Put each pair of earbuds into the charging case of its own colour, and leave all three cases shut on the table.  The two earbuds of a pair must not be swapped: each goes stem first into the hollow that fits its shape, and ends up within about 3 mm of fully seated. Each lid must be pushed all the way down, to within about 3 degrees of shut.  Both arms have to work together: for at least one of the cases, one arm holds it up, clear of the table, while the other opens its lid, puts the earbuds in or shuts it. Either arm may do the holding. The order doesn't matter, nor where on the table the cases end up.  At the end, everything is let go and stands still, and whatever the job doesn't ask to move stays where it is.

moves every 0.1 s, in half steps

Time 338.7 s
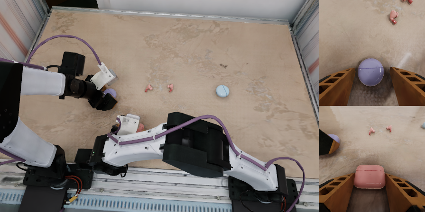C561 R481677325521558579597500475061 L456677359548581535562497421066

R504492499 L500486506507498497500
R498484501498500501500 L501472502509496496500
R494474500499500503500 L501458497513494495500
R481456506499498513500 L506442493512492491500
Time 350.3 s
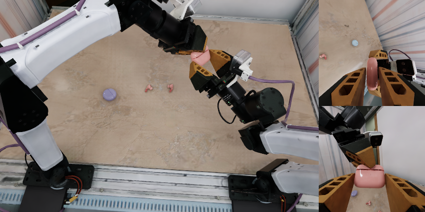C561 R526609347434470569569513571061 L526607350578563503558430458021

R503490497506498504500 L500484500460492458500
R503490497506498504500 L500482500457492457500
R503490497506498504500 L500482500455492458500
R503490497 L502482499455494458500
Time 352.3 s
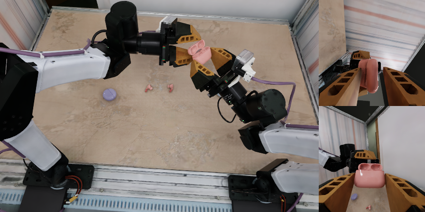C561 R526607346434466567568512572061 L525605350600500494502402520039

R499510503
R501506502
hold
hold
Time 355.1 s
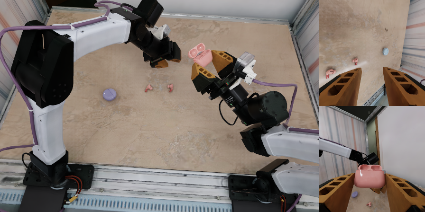C561 R527608345434467568568512572061 L512650374559580509581442488039

L477568490509524561500
R502502499 L474564489509524561500
L473560487509526559500
L473556485508526557500
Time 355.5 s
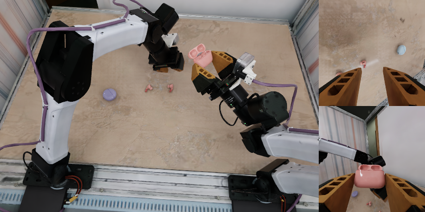C561 R527608345434468568568512572061 L513660374540591507590463475039

L474548484508524553500
L473542485507522549500
L469528487504516537500
L470522490503516535500
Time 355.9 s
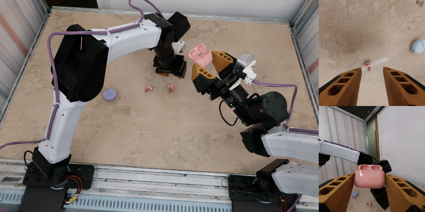C561 R527608345434468568568512572061 L513665373526596508591479465039

L473518491503514533500
L477516492503514529500
L477518486501514530500
L476520484499514530500
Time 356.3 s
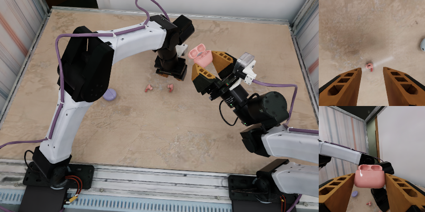C561 R527608345434468568568512572061 L513667372518598510591487460039

L478518489500512528500
L480516488500512526500
L476512488498510522500
L478506489499508520500
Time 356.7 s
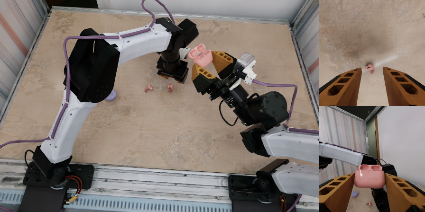C561 R527608345434468568568512572061 L514670372513599510589492456039

L477504490499506518500
L479502491498504516500
L479502491498504516500
L479504491498504516500
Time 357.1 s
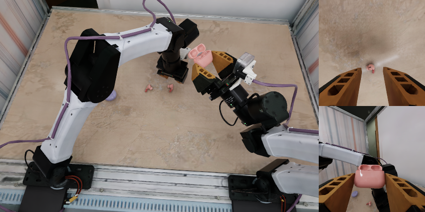C561 R527608345434468568568512572061 L513669372511599510589495455039

L480504488497502514500
L483504490497502510500
L489502494498500505500
L495500498
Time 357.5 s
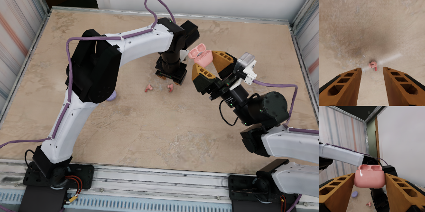C561 R528608345434467568568512572061 L511670371506599509589499454039

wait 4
L501508497498500501500
L504516494
L504522494497502503500
L505528491495502504500
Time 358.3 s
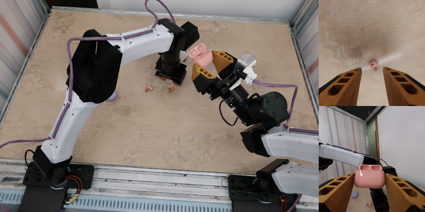C561 R528608345434467568568512572061 L511671370505600508589499454039

L506530493495502504500
L505526496
L504514500
L505510502500500500500
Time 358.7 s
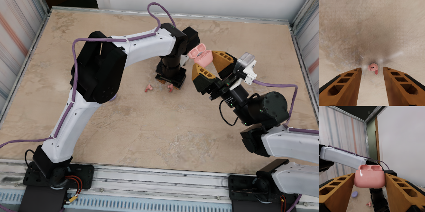C561 R528608345434467568568512572061 L511675370503600506588500453039

L505514502
L507516501498500501500
L507516501
L508510503
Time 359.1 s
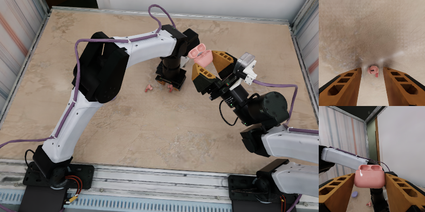C561 R528608345434467568568512572061 L511677369502600505588501453039

L505506502
L507502501
L507502501
L507502501
L507502501
L507502501
L507502501
L505502502
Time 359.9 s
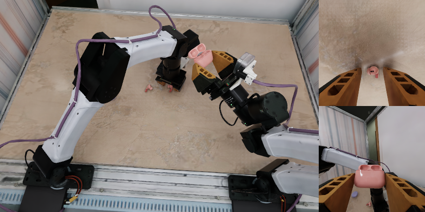C561 R528608345434467568568512572061 L511678369501600505588501453039

L506500504
L506498504
L506498504
L503500503
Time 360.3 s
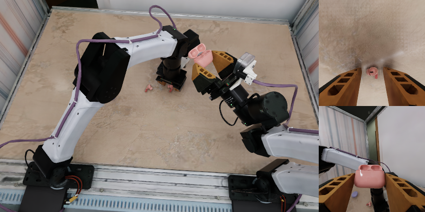C561 R528608345434467568568512572061 L511678370502600505588501453039

hold
hold
hold
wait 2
L499500498498500501495
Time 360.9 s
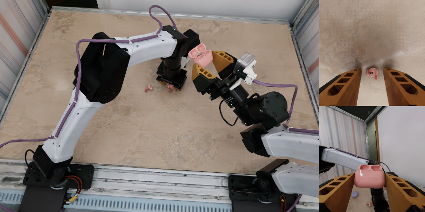C561 R528608345434467568568512572061 L512678370503600506588500453038

L499500498498500501495
L499500498498500501491
L499500498498500501491
L499498498498500501491
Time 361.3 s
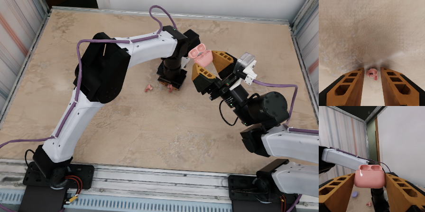C561 R528608345434467568568512572061 L512678370503600506588500453026

L497498499498500501491
L497498497498500501491
L494500496499500503491
L494500496499500503495
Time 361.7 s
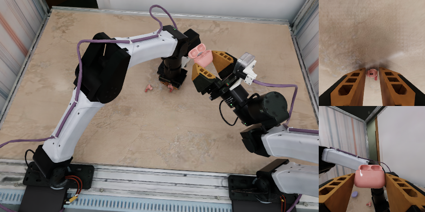C561 R528608345434467568568512572061 L512678370503600506588500453022

L494500496499500503495
L496500495499500503495
L496500495498500501506
hold
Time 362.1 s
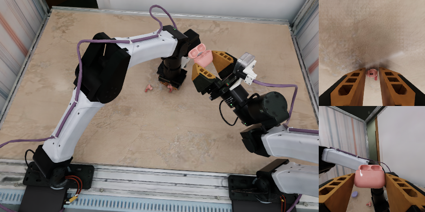C561 R528608345434467568568512572061 L512678370502600505588501453022

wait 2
L494494496499500503500
R500498500501502502500 L491490493497500503500
R501498504 L490472497499500503500
R502498506501506502500 L494454507503498501500
R498496512503508501500 L493430526511496496500
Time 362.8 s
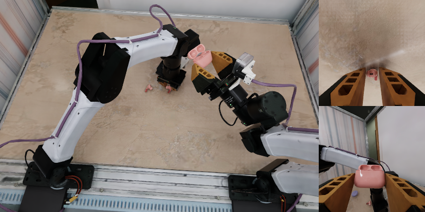C561 R527609346434468568569513572061 L511676369500600503588501453022

R494494517503510501500 L492410544518492491500
R494492522504512499500 L488408546522492489500
R486484525506512498500 L476390559527488487500
R481476527510512498500 L472374569533486485500
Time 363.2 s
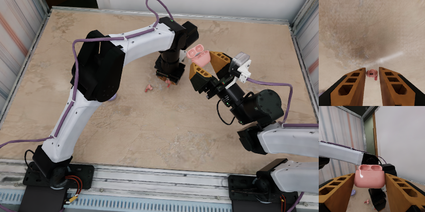C561 R527612349436471571571513569061 L509670373502600507590501456022

R474480532509514496500 L467368574535484486500
R479484523507512497500 L475388562532488487500
R481478523509512496500 L472392559530486490500
R479478523511512496500 L467392556532486489500
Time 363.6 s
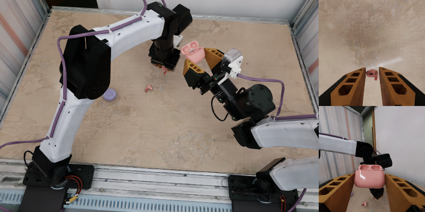C561 R523612352438472574574510566061 L505660379505599516592501461022

R473482530510514494500 L461380563536484488500
R477486524507512495500 L467386556533484487500
R477484522509512496500 L464384555535484486500
R474484526509512496500 L463384553536484488500
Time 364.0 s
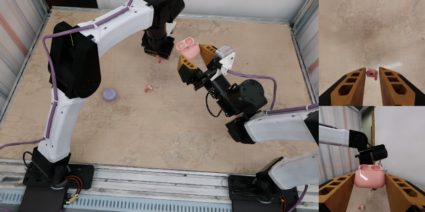C561 R520613356440474576577506563061 L500651385507597524594502466022

R467490530509512494500 L456378556538482487500
R475486523509510496500 L464392551534482488500
R474482521511512496500 L461386552536482488500
R470480523511512496500 L461382552540482486500
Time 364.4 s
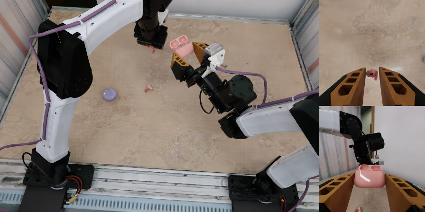C561 R516615360441476577579503561061 L494643389507595532596503472022

R463482526511512496500 L453368555543480485500
R471482520510512498500 L460374550542482486500
R470484523511512496500 L457372549544480487500
R465484525511512496500 L457374548544480487500
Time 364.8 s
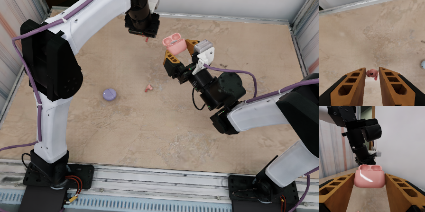C561 R511616364443477579582499558061 L488633392507591541597503478022

R458482530513512495500 L451368550546478486500
R466482522512512497500 L456376546544480487500
R462482524512512497500 L454372542546478486500
R457482526514512497500 L453366538548478485500
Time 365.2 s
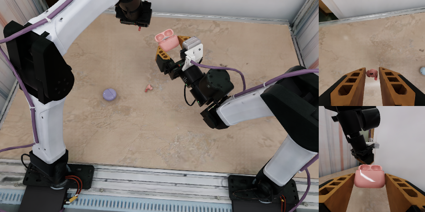C561 R506617368446476581584494555061 L482623395505586550599503484022

R448480532516514496500 L445360539551476486500
R460482523514512497500 L449374535547478488500
R456480524514512499500 L447374530549476487500
R447476528516514498500 L448374525549476487500
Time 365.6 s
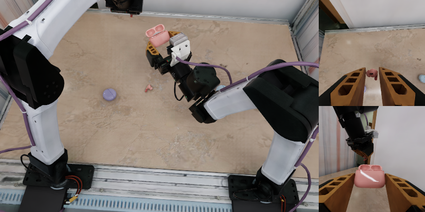C561 R499617373448474582585489551061 L476612397503579561600502492022

R432476536517514500500 L441366524551474488500
R449482523514512499500 L449380524547476488500
R448480525514512499500 L450378520549476489500
R441474530517514500500 L449380514549474489500
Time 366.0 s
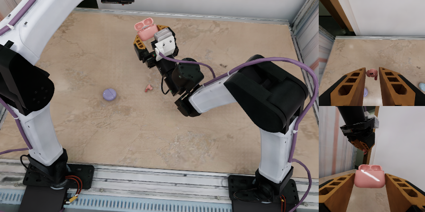C561 R490616379451470582587485546061 L470603398499571570600502499022

R424466537522514502500 L446372511554472489500
R419468535523514504500 L445364509558470488500
R421468534525516503500 L448364506559470487500
R428466531523516504500 L454372503557472486500
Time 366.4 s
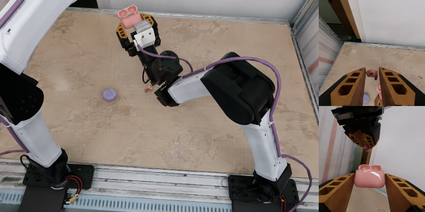C561 R478611386457459580590482540061 L464593397493560580600501508022

R430458530526518507500 L462382498555472487500
R431454526528518510500 L469386493555474487500
R444464516523514508500 L477398492549478487500
R452472510520514507500 L486406486546480486500
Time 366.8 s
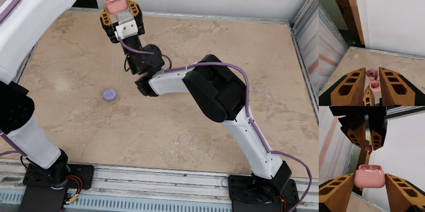C561 R469604392465445576594483531061 L462587396487550586599500516022

R455470507520514507500 L491412482545480484500
R459468506521514509500 L491432484539482484500
R465480499516512507500 L493446488533484485500
R472498494507508501500 L490458497528484484500
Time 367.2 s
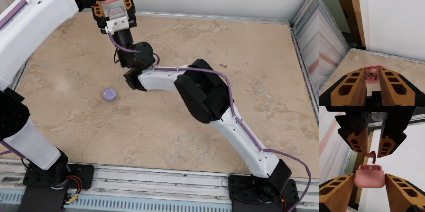C561 R465598394473434570596486524061 L463587394483545588598499519022

R477506492501506497500 L490466502524486484500
R480508493 L490462502522488485500
R482508492 L491460504522488485500
R482508492 L493462503522490485500
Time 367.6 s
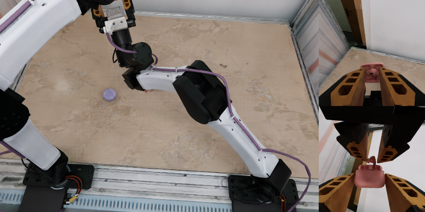C561 R465598394474434570596485522061 L462590394482546587598498522022

R480508493 L493468505521490487500
R480508493 L493468505519490488500
R483506494 L493468505517490489500
R486506497 L493472505517492489500
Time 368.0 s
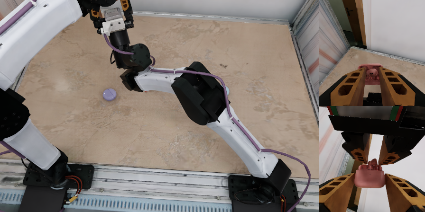C561 R463598392475433570597486521061 L462591395481546587597496523022

R492508501 L496474506515492490500
R496510506 L496476506516492491500
R497512508 L496472506516492491500
R496512506 L496472506516492491500
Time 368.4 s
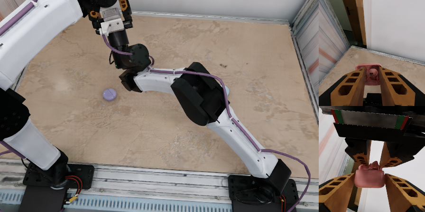C561 R463598392474434570597486521061 L462592394481546587597496524022

R498510505 L496470506516492491500
R500506504 L496470506516492491500
L496470506516494491500
L496470506516494491500
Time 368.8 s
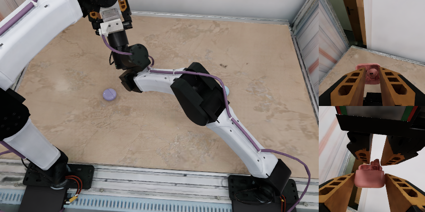C561 R462599393474435571596485522061 L462592395480546587597495525022

L497472508517494493500
L496470506515496494500
L497474503511496496500
L499478498509498494500
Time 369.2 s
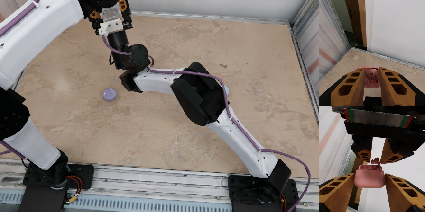C561 R462599393474435571596485522061 L462590396479542588596492527022

L499484496505500496500
L499486496
L498490494
L499494496
